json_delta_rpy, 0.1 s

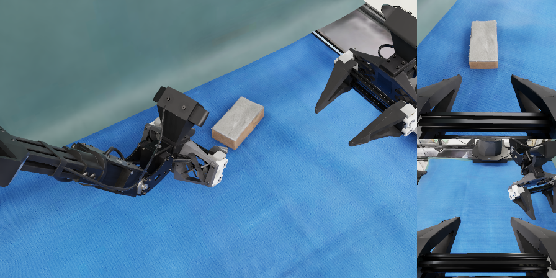R -4 -131 203, -3 95 -32, 100 3 2, 69. L 157 -1 73, 31 -81 -50, -93 -37 1, 67. Camera -292 278 741, 53 -33 -78, -53 -85 0

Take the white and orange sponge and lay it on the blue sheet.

{"left": {"position": {"x": 0.8, "y": -2.4, "z": -1.9}, "grip": 1.00}}
